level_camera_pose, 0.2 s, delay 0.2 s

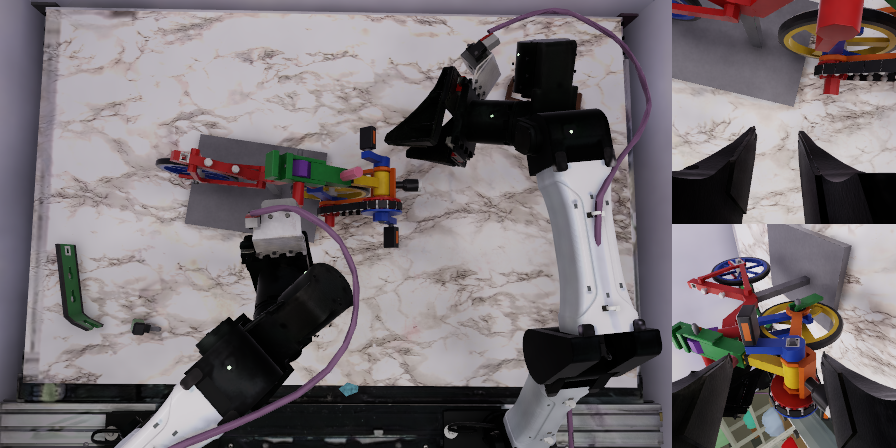R 109 649 175, -82 54 22, 53 84 -9, 73. L -62 666 19, -2 69 72, 99 -6 9, 30. Camera 853, 1 100 8, 100 -1 0
R527662294418554522553584491073 L484666255498569572599494509030

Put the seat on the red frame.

R527662294418553522553585492073 L468671250501581559600494506029
